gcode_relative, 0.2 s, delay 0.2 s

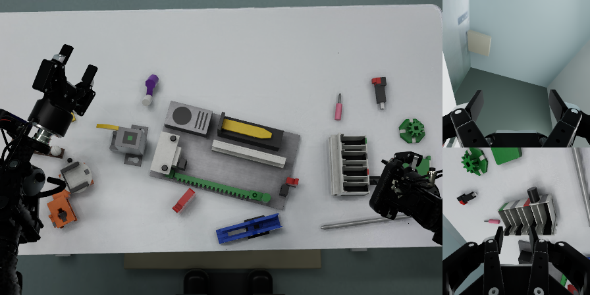R 360 -311 138, 44 12 -89, -85 37 -37, 42. L 586 297 240, 91 -41 4, 9 29 95, 88. Camera 186 27 1243, 21 0 -98, -1 -100 0

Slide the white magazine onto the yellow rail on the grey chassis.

T1 G91 G1 X-4.2 Y-6.5 Z-20.8 A-1.2 B-2.0 C6.2 S42.1
